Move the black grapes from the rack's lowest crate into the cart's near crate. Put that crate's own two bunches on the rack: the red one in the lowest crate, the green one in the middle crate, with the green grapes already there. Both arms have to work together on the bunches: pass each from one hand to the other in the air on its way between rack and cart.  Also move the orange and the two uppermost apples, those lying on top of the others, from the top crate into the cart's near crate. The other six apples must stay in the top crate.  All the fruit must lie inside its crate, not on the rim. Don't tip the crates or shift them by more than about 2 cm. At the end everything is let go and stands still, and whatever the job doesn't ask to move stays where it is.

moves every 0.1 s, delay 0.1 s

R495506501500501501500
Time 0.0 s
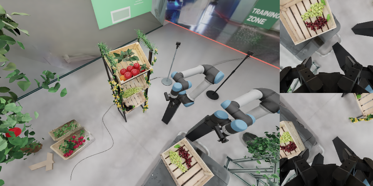C553 R587743398499600499488501599085 L681748316503600503486497599085

R491512503500502502500
R482525506501503504500
R476533508501504506500
R466547511501506508500
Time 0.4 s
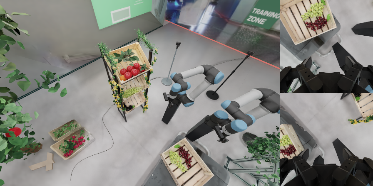C553 R583748399495600499491500600085 L681748316503600503486497599085

R461554512501508509500
R457561514502509510500
R456562514502509511500
R456563515502509511500
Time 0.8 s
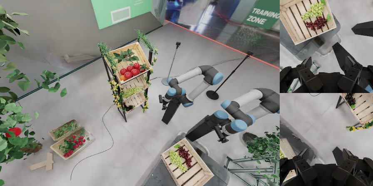C553 R568766403482598502500498600085 L681748316503600503486497599085

R456563515501509510500
R456563515501509510500
R456563515501509510500
R457563515502509510500
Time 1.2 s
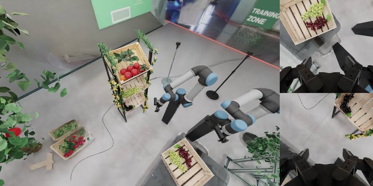C553 R551788408469595505511498599085 L681748316503600503486497599085

R457563516502509510500
R458563516502508510500
R457563516501508511500
R458563515501508510500
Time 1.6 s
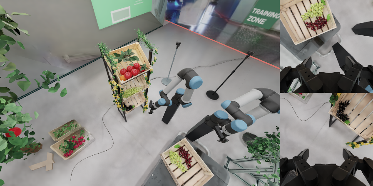C553 R535809413456589511522499598085 L681748316503600503486497599085

R457562515501509510500
R456562515502509510500
R456561515502509511500
R455560518502509511500
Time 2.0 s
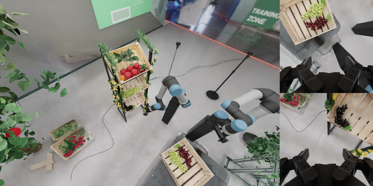C553 R520828417447584516531501595085 L681748316503600503486497599085

R455558521501509510500
R453554528501508509468
R452550532501507508468
R451544539501506507470
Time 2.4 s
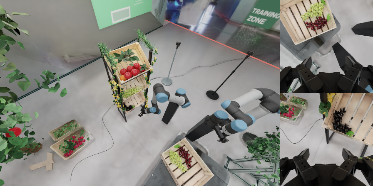C553 R501851425438575524541505591076 L681748316503600503486497599085

R451540543501506506485
R452534547501505504500
R452532549501505504500
R457527546501504503500
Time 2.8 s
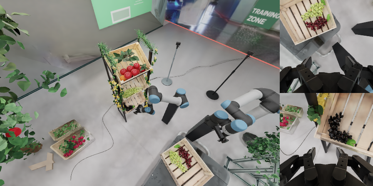C553 R483864441434569529547508588053 L681748316503600503486497599085

R461526542501504503500
R469520533500503502500
R474518528500502502500
R484513519
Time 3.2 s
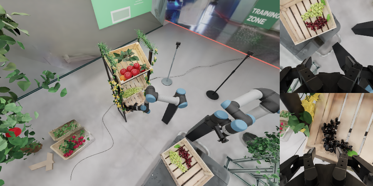C553 R468872455432566533551509586053 L681748316503600503486497599085

R489511514501501500500
R496507507
R499504503
R502503501
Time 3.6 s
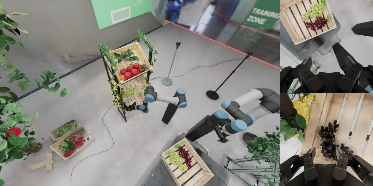C553 R464874459432565534551509585053 L681748316503600503486497599085

R502503500
R502503500
R503502500
R502502500
R502501500
hold
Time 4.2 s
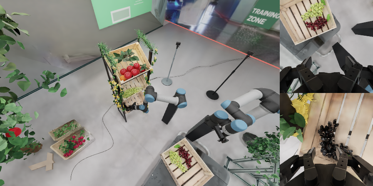C553 R464875459432565534552509585053 L681748316503600503486497599085

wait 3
R495506504500500500505
R489512507500499500505
R479524514
R473530518500498499500
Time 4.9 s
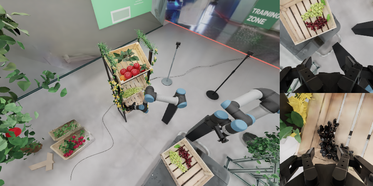C553 R462877461432565534551509585058 L681748316503600503486497599085

R470533519
R472531516
R475527512
R477525511
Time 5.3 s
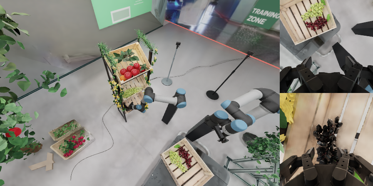C553 R452888467432566533550508586058 L681748316503600503486497599085

R483518508
R489513506
R495507503
R497505502
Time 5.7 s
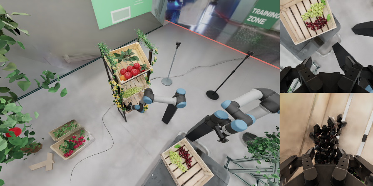C553 R446894470432566533550508586058 L681748316503600503486497599085

R497503500500500500460
R497503500500500500460
R498501500500500500460
R504497499500500499460
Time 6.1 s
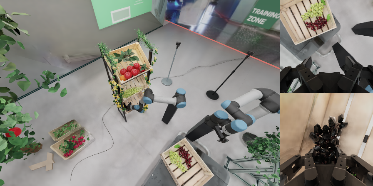C553 R445894470432566533550508586048 L681748316503600503486497599085

R502496499500500500460
R500500500500500500460
R500500500500500500460
R497502500
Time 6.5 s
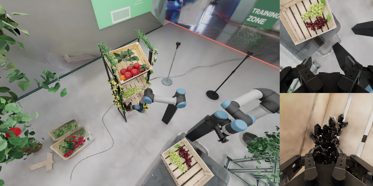C553 R446893470432566533550508586047 L681748316503600503486497599085

hold
hold
hold
R502492498
R505485497
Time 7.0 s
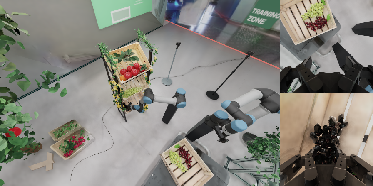C553 R446894470432566533550508586047 L681748316503600503486497599085

R512472493500501499490
R517464489499503499490
R524455484498505498490
R527451482498505498490
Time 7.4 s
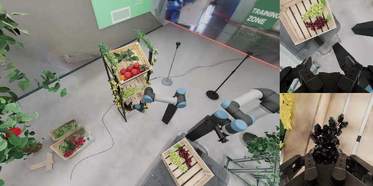C553 R451885467434567534552508585047 L681748316503600503486497599085

R529449479498505498490
R529449478499504498490
R532453473498502497490
R535455469498499496490
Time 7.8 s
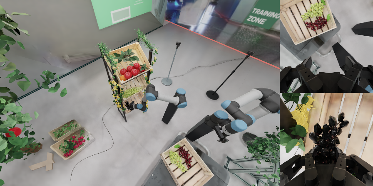C553 R462868460438570536557509582047 L681748316503600503486497599085

R541459461498495495490
R543461455499492495490
R546464450498489494490
R546464450498489494490
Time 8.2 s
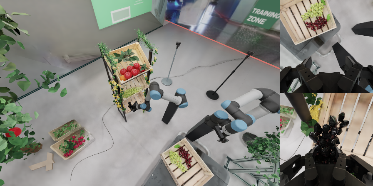C553 R477854446441575531552507585047 L681748316503600503486497599085

R547465450498488494490 L499501499500498500500
R547465449498488494490 L497502497501496500500
R546468447499484493490 L494504495501492500500
R545470445500482493490 L492505493502489500500
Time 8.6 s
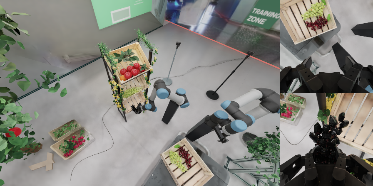C553 R494842428443580520540505592046 L680749316503600504483497598085

R544474443503475492490 L488506491502485500500
R543475442503472492490 L486506489503482500500
R542477441504468491490 L483508486503479500500
R542478441504468492490 L482508485503477500500
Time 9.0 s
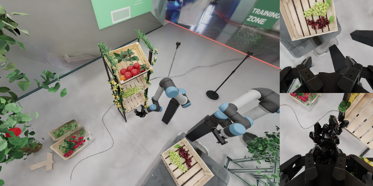C553 R510833408448585506510500599046 L676751313503600507465494593085

R542480440505467492490 L481509484503475500500
R542480441505467492490 L481509484503475501500
R542480441505467491490 L481510483503474501500
R542479442504467491490 L480510483503475501500
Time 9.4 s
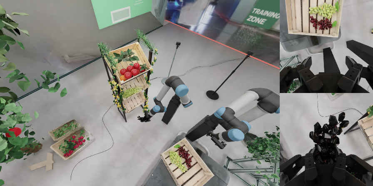C553 R525826387458591492470495595046 L670755307500599512439491578085

R542479441504467492490 L480509483504474500500
R542479441504467493490 L480509483504475500500
R541481442503466494490 L480509483504475500500
R541482443503466494490 L480510483503475500500
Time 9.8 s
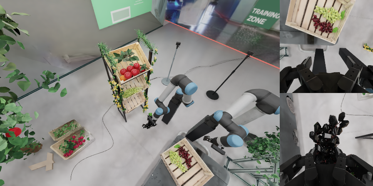C553 R540819366474595483434495575046 L664759302496599516417488555085

R542484444502466495490 L480510483503474500500
R543484445501466496490 L480510483503474500500
R543486446500466496490 L480509483503474501500
R542487447499466496490 L480509483504475501500
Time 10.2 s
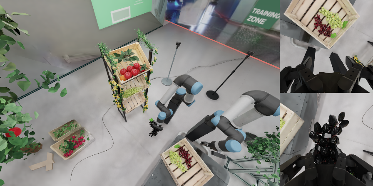C553 R556814347489597478409499541046 L657763296491598518404487526085

R542490448498466497490 L480510483504475500500
R543492450497466498490 L480510483504475500500
R543494452497466498490 L480510483503474500500
R543495453497466498490 L480509483503474500500
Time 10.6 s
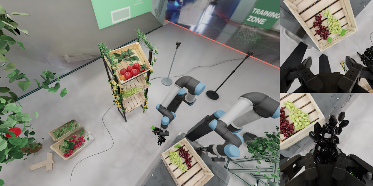C553 R571811329503596474400503499046 L650767291485597519401486494085

R543497453496466498490 L480510482503475500500
R544497453495466498490 L480510482503475500500
R544497453495466498490 L480510482503475501500
R544497454496466499490 L480509483504475500500
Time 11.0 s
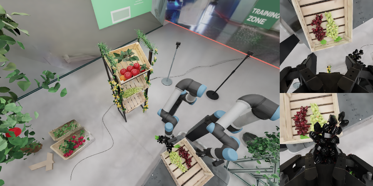C553 R587809312517595473409504458046 L644771285480597517408487464085

R543497454496466499490 L482509484504477501500
R543497454496466499490 L483508485503479500500
R539497458496469498490 L486507487502482500500
R536498462497472498490 L487506489502484500500
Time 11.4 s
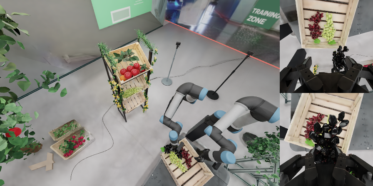C553 R600808298527594478431503428046 L638774280476596515420489441085

R528499470497478499490 L490505491502487500500
R524499474498481499490 L491504492501489501500
R516500483498487499490 L494502494501493500500
R512500487499491499490 L495501495500494500500
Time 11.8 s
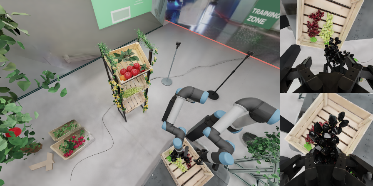C553 R612807286535592484458501409046 L634776277474596513432491427085

R506501494499496500490 L497501497
R503501496 L498501497
hold
hold
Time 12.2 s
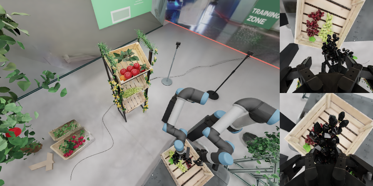C553 R615807284536592485463500407046 L634777276473596512435491424085

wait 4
L499506500500501501500
L498513500500501502500
L496528501500501503500
L495537502500500504500
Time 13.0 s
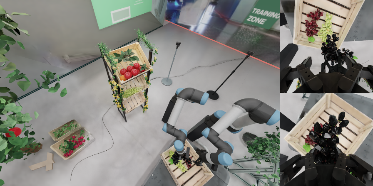C553 R615807284536592485463500407046 L633779276472595512435490425085

L492544504
L490544506
L489540506
L490536506
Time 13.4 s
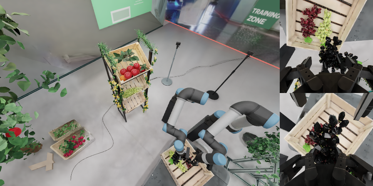C553 R615807284536592485463500407046 L630794277469594512435488425085

L491532506
L491531506
L494523505
L496516503
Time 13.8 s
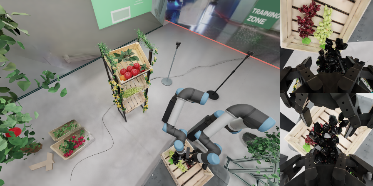C553 R615807284536592485463500407046 L626804278469594512435488425085

L499508503
L500506502
L500503502500500500460
L500503502500500500460
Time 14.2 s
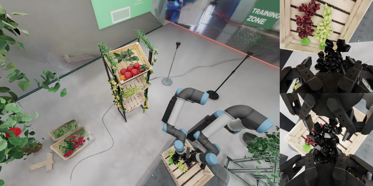C553 R615807284536592485463500407046 L625808278469594512435488425085

L501503502500500500460
L501502502501500500460
L501502501501500500460
L500502501500500500460
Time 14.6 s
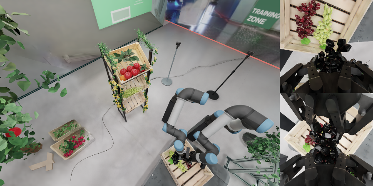C553 R614807284536592485463500407045 L625808279468594512435488425051

L500501501500500500460
L500501501500500500460
hold
hold
